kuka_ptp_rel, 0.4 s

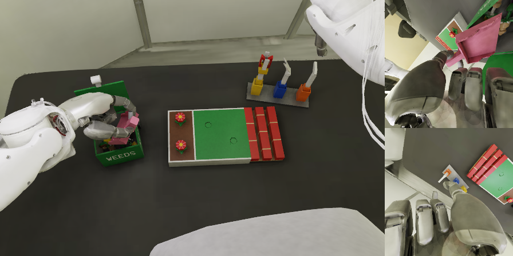R joints 105 -15 -27 38 -92 48 -8, 656 -269 228, -12 -46 -88, -97 24 1, 27, tips -49 -72 197, -46 -106 197, -28 -73 100, -8 -77 94, 10 -85 84. L joints 85 -66 -8 91 -70 6 7, 494 202 164, -2 -60 -80, 100 1 -3, 18, tips -47 79 192, -46 105 190, -28 77 99, -7 79 94, 11 86 83. Camera 174 71 766, 45 -2 -89, -4 -100 0

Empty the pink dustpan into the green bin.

R: GRIP(29.9)
L: PTP_REL {A1 -3.96, A2 -0.65, A3 1.52, A4 -4.02, A5 10.53, A6 -2.36, A7 5.60}
L: GRIP(0.0)
